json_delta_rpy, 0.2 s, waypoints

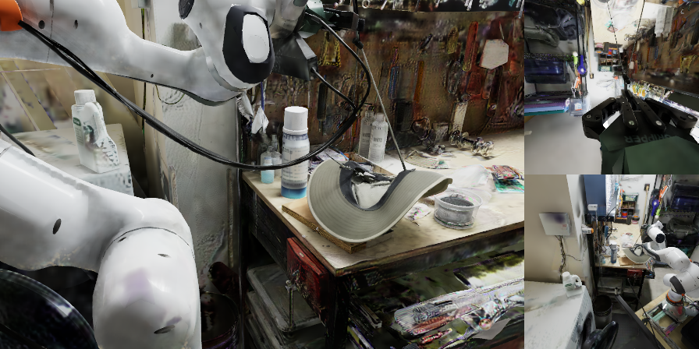R 514 -62 483, 88 -46 -13, 46 89 2, 9. Camera -291 -325 504, 80 47 -37, 51 -86 0

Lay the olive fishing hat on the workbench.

{"arm": {"position": {"x": 0.3, "y": -5.3, "z": -19.9}, "rotation": {"roll": -0.5, "pitch": -1.1, "yaw": -1.6}, "grip": 0.00}}
